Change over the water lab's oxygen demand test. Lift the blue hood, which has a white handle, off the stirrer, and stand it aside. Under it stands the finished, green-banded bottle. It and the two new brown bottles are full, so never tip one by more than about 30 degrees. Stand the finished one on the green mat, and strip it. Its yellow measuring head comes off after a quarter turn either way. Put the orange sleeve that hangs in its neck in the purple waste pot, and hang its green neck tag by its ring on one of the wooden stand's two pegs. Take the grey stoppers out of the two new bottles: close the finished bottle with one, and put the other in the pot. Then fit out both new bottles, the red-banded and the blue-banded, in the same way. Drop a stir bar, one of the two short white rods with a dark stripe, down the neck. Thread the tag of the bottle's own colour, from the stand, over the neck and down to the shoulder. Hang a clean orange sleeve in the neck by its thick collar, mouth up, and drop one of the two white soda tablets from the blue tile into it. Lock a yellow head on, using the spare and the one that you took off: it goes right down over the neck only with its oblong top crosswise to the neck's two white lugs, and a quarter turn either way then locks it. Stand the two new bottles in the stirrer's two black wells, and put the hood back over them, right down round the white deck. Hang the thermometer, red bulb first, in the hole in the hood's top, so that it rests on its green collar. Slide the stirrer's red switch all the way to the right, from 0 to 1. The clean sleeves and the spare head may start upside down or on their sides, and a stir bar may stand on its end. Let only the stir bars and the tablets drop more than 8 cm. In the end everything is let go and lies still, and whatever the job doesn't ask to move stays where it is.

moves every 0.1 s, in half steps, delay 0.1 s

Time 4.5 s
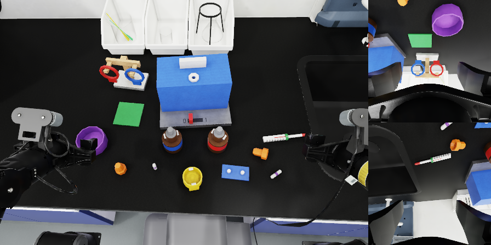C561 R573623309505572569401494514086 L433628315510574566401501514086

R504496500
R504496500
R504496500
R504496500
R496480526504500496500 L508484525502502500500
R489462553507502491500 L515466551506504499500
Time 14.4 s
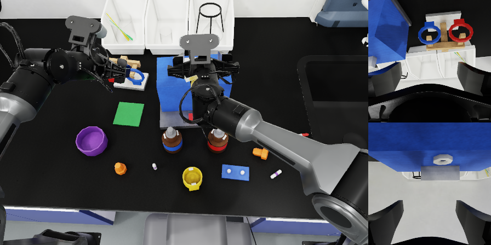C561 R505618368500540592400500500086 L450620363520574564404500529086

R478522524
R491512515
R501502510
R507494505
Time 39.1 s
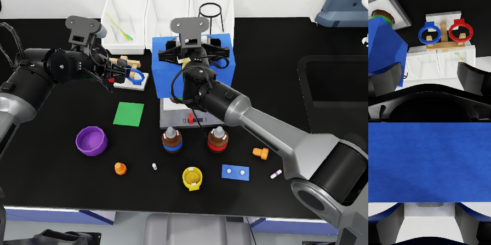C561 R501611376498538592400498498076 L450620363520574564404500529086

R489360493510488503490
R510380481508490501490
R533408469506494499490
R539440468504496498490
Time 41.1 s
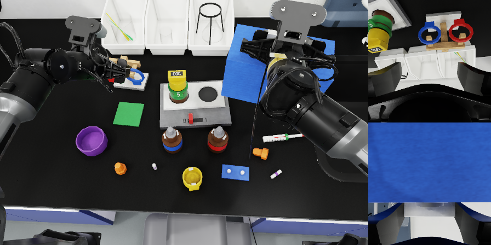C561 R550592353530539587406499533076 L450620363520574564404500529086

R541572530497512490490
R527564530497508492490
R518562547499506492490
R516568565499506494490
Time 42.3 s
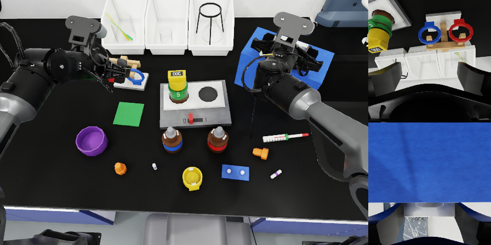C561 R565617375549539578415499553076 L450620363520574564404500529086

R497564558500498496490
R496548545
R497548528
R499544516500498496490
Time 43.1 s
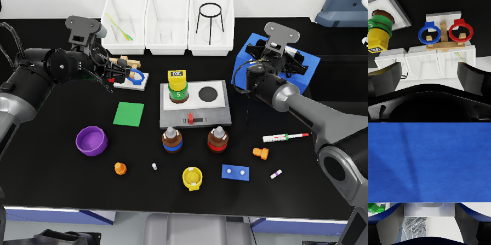C561 R565631384550539578416498555076 L450620363520574564404500529086

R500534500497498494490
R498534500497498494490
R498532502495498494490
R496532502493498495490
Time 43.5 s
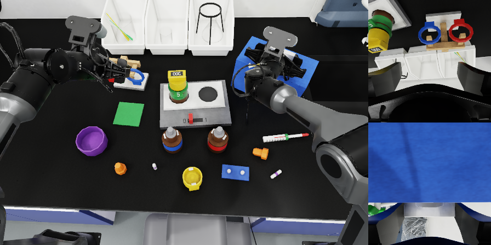C561 R565634384550539577416499555076 L450620363520574564404500529086

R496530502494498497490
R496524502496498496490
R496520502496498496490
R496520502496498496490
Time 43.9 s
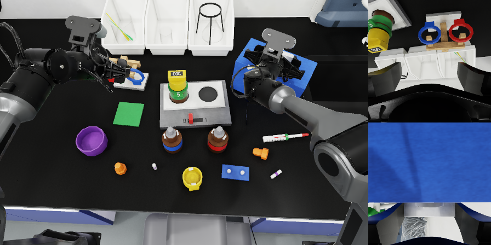C561 R565636384550539577416500555076 L450620363520574564404500529086

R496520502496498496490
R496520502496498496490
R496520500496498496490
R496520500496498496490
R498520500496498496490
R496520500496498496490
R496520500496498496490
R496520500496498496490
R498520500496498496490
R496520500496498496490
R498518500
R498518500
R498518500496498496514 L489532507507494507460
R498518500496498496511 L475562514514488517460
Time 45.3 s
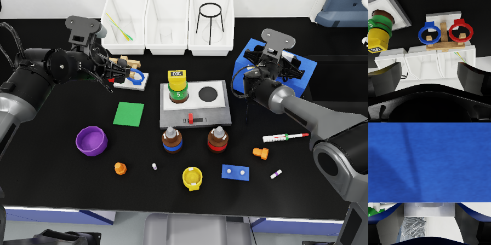C561 R565636384550539577416500554076 L450621363520574564404500529079

R498518500496498496510 L495578510532496517464
R498516500 L516574503547508514484
R497494488498500498500 L562540476554532497495
R496470478500502498500 L596508451553550485500
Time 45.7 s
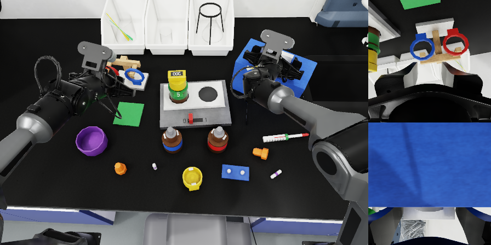C561 R565637385550540577416501554086 L449635362513566574405488527036

R489450471 L596480447541552482500
R494458474 L578480449522546482500
R490456475500500500500 L582486434510554481500
R500430496511496509500 L587502414499560484500
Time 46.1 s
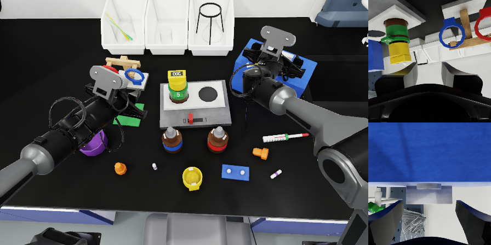C561 R563631382550539577416500554086 L463634354537547580413487548036

R509398513524492518500 L584516402493562489500
R520388524530490521500 L566526410485552493500
R529394530530490519500 L547534421484542497500
R526412526526492516500 L533542439480532500500
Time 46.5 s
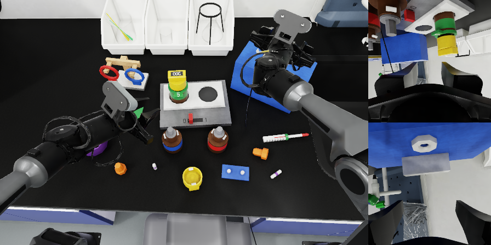C561 R565617383545535582416486552086 L477634338566545561435492576036

R520426522521492512500 L526546450480526502500
R515440515517492511500 L521542468482516502500
R515448509515494509500 L518542482486510501500
R509466507510496505500 L508534497488502499500
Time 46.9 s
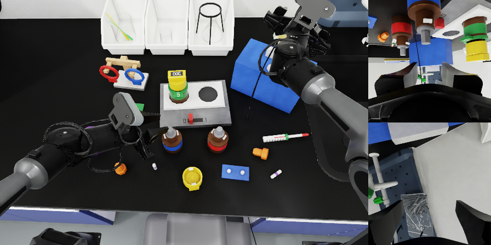C561 R570607386541529586416475549086 L482638328575548545450496587036

R501478506506496503500 L502526504490496501500
R494488505504494502500 L499520510492494499500
R492490505502494502500 L495518512492492499500
R492492505 L493518513492490499500
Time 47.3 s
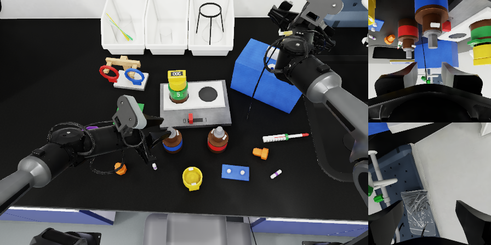C561 R572604386541527587417472548086 L484639327576549542453497588036

R492492505 L493516515492490499500
R492494505 L493516515494490499500
R492494505 L493516515494490499500
R494494505 L493516515492490499500
R492494505 L493516515492490499500
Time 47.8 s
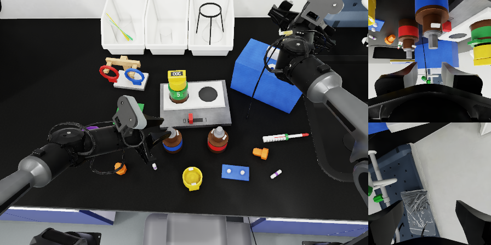C561 R572604386541527587417472548086 L484640326577549542454497589036

R492494505 L493516515492490499500
R492494505 L493516513492490499500
R492494505 L493516513492490501500
R492494505 L493516515492490501500
R494494503 L493516515492490499500
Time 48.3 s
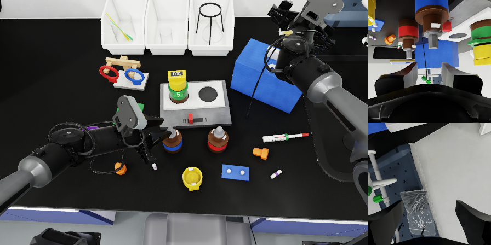C561 R571604386540527587417471547086 L484640326577549542454497589036

R498496502 L493516515492490499500
R498496500 L493516515494490499500
L493516515494490499500
R498496500 L493516515492490499500
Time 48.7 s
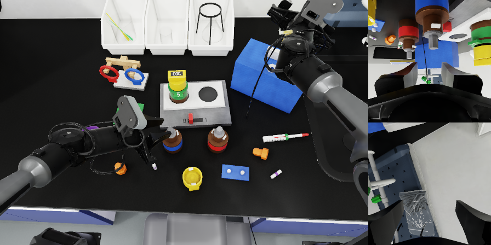C561 R571604386540527588416471547086 L484640326577549541454497589036

R498496500 L493516515492490499500
L493516515492490499500
L493516515492490501500
L493516515492490501500
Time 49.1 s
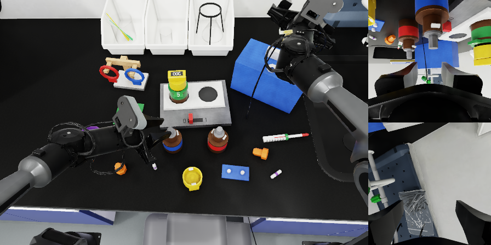C561 R571603386539527588416471546086 L484640326577549542454497589036

L493516515492490499500
L493514515492490499500
L493514515494490499500
L493514515494490499500
L493514515494490501500
L493516515492490499500
L493514515492490499500
L493516515494490501500
L493514515494490499500
L493516515494490499500
L493516515492490499500
L493516515492490499500
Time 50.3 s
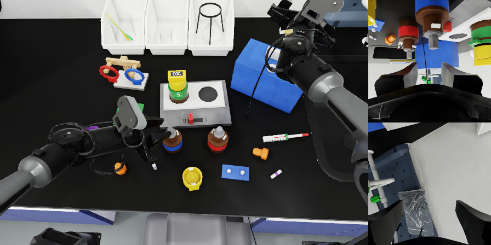C561 R571603386539527588416471546086 L484640326577549542454497589036

L493516515492490499500
L493516515492490501500
L493516515492490501500
L493516515492490499500
L493514515492490499500
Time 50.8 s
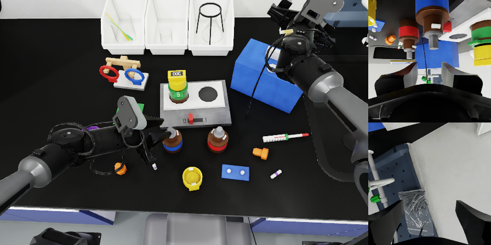C561 R571603386539527588416471546086 L484640326577549541454497589036

L493514515494490499500
L493514515494490499500
L493514515494490501500
L493516515492490499500
L493514515492490499500
L493514515494490501500
L494526521492488501500
L492538527490486503500
L495546529490484501500
L497550528490484501500
L496540522490486501500
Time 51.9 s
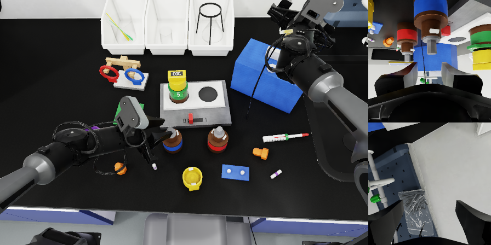C561 R571603386539527588416471546086 L484643328576550542452499588036

L496536520490488501500
L497534516490488501500
L499536516492488501500
L499530514492490501500
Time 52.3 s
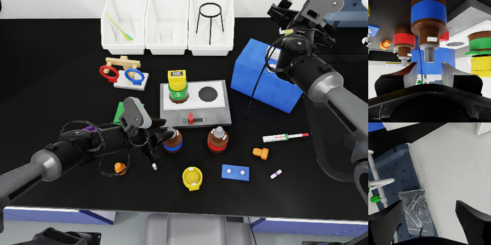C561 R571603386539527588416471546086 L485646329575551543450500587036

L499530512492492501500
L501530510494494501500
L505530510494494501500
L505526508494494501500
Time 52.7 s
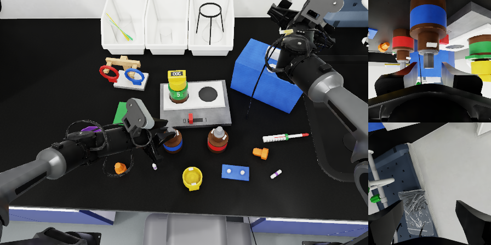C561 R571603386539527588416471546086 L486648330575551543450500587036

L501522506494494499500
L497520506494494501500
L495518507494494501500
L495516507494494501500
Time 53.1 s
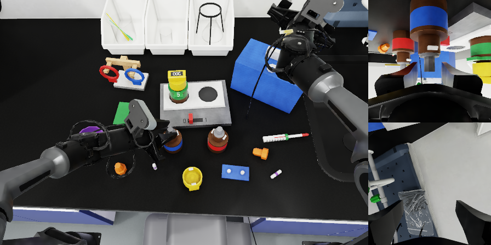C561 R571603386539527588416471546086 L487649330575551543450500587036

L495516507492494499500
L496516504492494499500
L496516504494494499500
L496514504494494501500
L495514507494494501500
L497514506494494499500
L497514506494494499500
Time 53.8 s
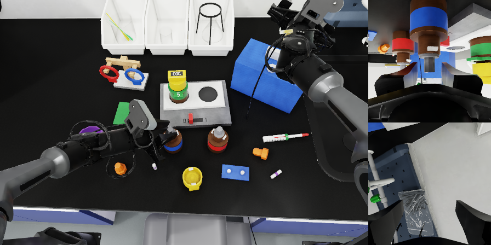C561 R571603386539527588416471546086 L487650330575551543450500587036

L494514505494494501500
L496514504494494501500
L496514504492494499500
L494514505494494501464
L494514505494494501464
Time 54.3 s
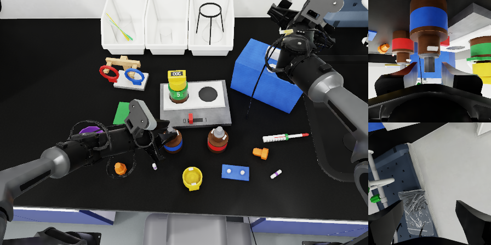C561 R571603386539527588416471546086 L487650330575551543450500587029

L494514505494494501478
L494514505494494501486
L494514505494494501486
L494514505494494501486
L497500508496494500490
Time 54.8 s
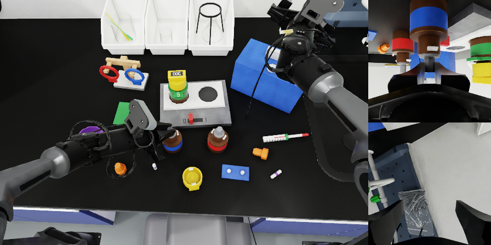C561 R571603386539527588416471546086 L487650330575551543450500587015

L497486510500496500490
L497480510
L495476510
L497468508
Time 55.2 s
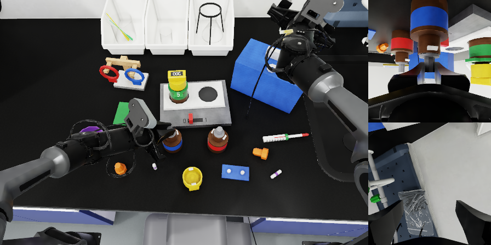C561 R571603386539527588416471546086 L487649331574552543449501586015

L498464504
L500472504
L499480506
L497486508
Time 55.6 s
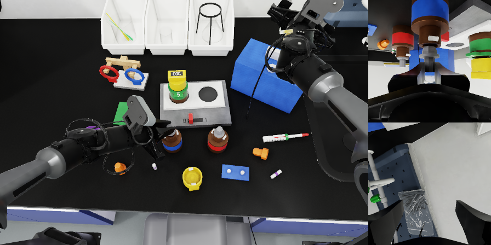C561 R571603386539527588416471546086 L487646330574551543449501586015

L497488510
L497488510
L499488510
L499488508
L499488508
L497488510
L497488510
L497488510
L497488510
L499488508
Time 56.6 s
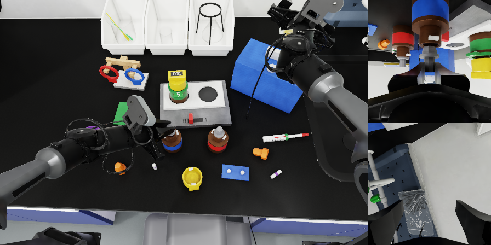C561 R571603386539527588416471546086 L487646330574551543449501586015

L499490506
L499492506
L497492506
L499492506
L499492506
L499492506
L499492506
L499492506
L498494504
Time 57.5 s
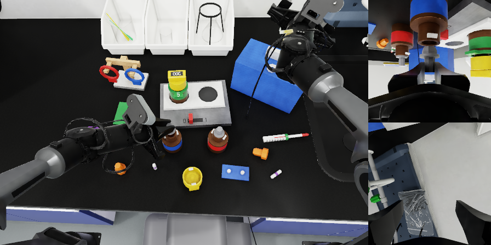C561 R571603386539527588416471546086 L487645331574551544449501586015

L498496504
L498496504
L498496504
L498496504
L498496504
L498496502
L498496502
L500496502
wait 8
L481482514504490502490
L460464528506480501490
L420472545508460501490
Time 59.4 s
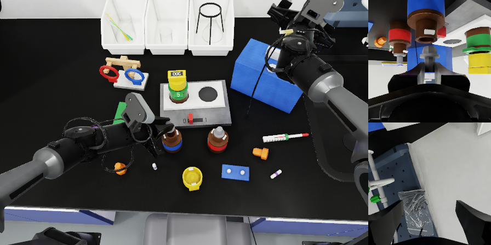C561 R571603386539527588416471546086 L485643332573550547447499584015

L389492556506444499490
L362512551504436502490
L349520542502434502490
L344522524504434502490
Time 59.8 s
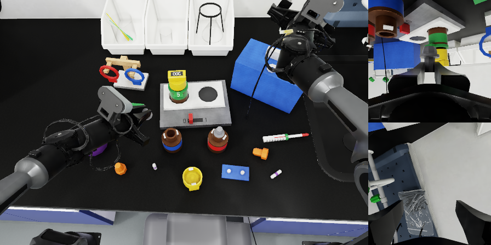C561 R571603386539527588416471546086 L468640341556548568424496565015

L344520512504434500490
L349530493502436498490
L354538483498438498490
L381554474494448497490
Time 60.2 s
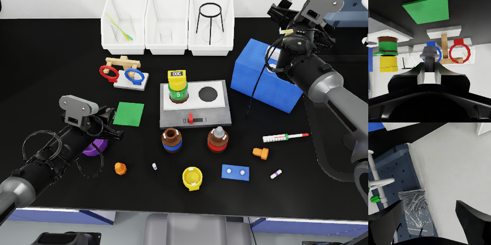C561 R571603386539527588416471546086 L441643343525547585405496531015

L407566474494458497490
L444570479496476498490
L471570487498488500490
L491558495
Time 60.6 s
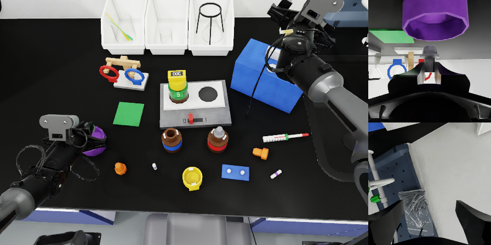C561 R571603386539527588416471546086 L425654339505552586400499506015

L502550500506504501490
L506538501506506501490
L508530501506506501490
L506522503506506501490
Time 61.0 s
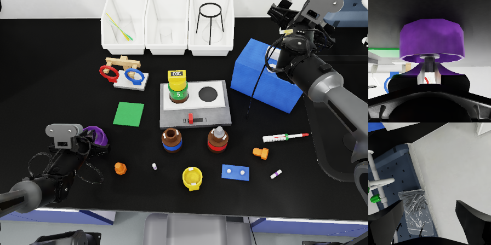C561 R571603386539527588416471546086 L424663338504553585400500505015

L504520504506506501490
L504510504506506501490
L508506501506506501490
L510506497502506502490
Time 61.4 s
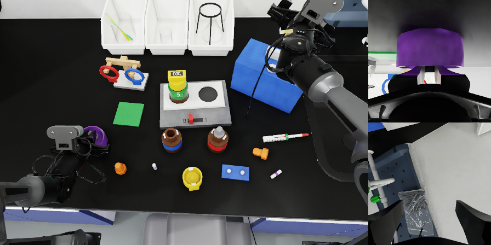C561 R571603386539527588416471546086 L424665339503551586400500504015

L512506495502506502490
L510506495502506502490
L510506495500506502490
L510506495500506502490
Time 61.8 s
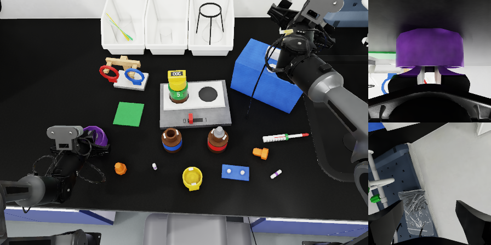C561 R571603386539527588416471546086 L424665339503550586400500504015

L510506495500506502490
L510506495500506502490
L510506495500506502490
L510506495500506502490
L510506495500506502490
L510506495500506502490
L508506495500506502521
L508506495500504502521
L506504495500504502516
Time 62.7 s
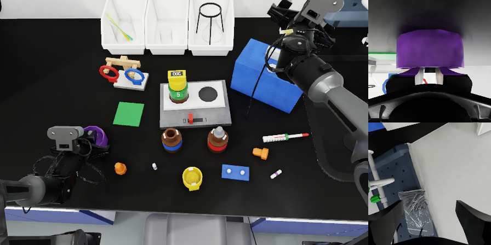C561 R571603386539527588416471546086 L424665338504550586400500505026

L504500500
L504502500
L504502500
L504502498
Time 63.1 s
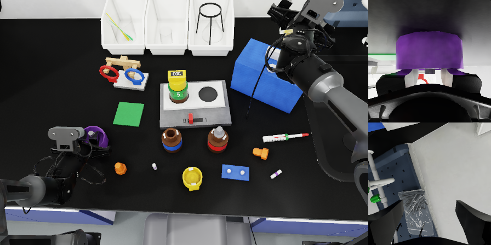C561 R571603386539527588416471546086 L424666338504550586400499505035

L505488491
L505474486
L505450486503506506500
L503434494507508509500
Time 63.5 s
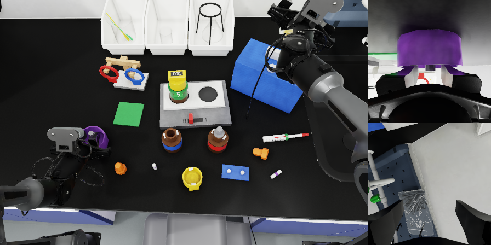C561 R571603386539527588416471546086 L424664337504551586400498506035

L509432513510522527500
L515434533516534543500
L525442552519548555500
L534448561522554562500
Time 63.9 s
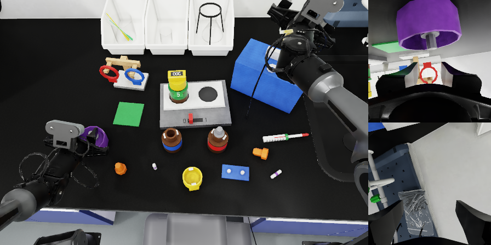C561 R571603386539527588416471546086 L426655338509548587403483519035

L536456565524556564500
L538460565526556564500
L542460563528556564500
L542458563530556564500
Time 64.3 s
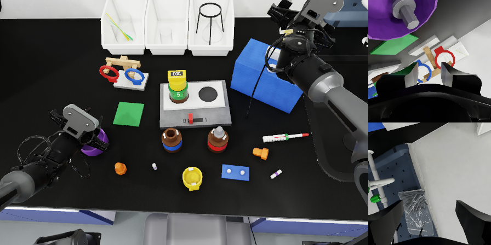C561 R571603386539527588416471546086 L431650347520545587426448543035

L542458561534556563500
L541458559536556561500
L541460555538554561500
L539458553538552561500
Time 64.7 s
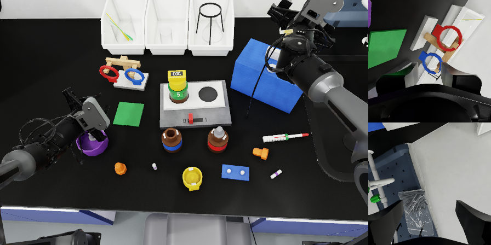C561 R571603386539527588416471546086 L437647356533541585467421551035

L537460553540550561500
L535462553540550561500
L531466551540550561500
L529468550542548561500
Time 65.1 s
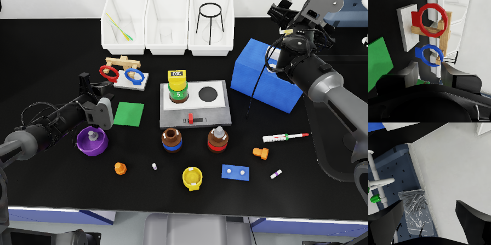C561 R571603386539527588416471546086 L442645364544540581512408538035

L526472548541546557500
L522476544539542555500
L520478540534536547500
L517480537530532542500
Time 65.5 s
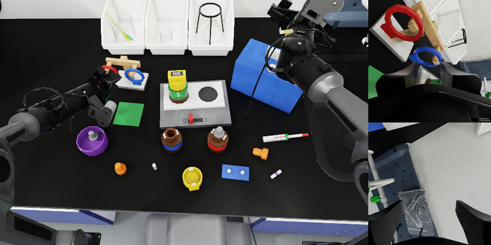C561 R571603386539527588416471546086 L445645371553541574550414512035

L517482533525524532500
L515484529522520526500
L515486531518512518500
L515486533515506513500
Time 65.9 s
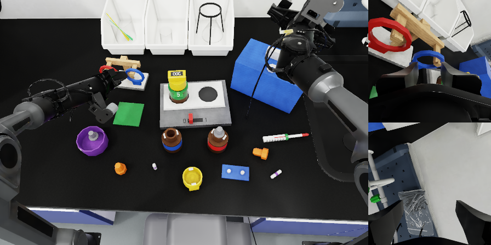C561 R571603386539527588416471546086 L448647375557544569567426492035

L510480525511500507500
L502476520508494501500
L493470517506490499500
L491468515506490497500
